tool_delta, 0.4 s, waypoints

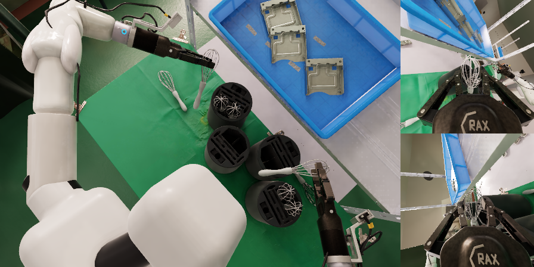R 355 807 58, 2 32 95, 15 94 -32, 48. L 32 795 401, 93 33 -17, 15 -75 -64, 47. Camera 1109, 0 98 20, 100 0 0

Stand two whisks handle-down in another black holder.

R430414519532493438489 L491603513476504538489
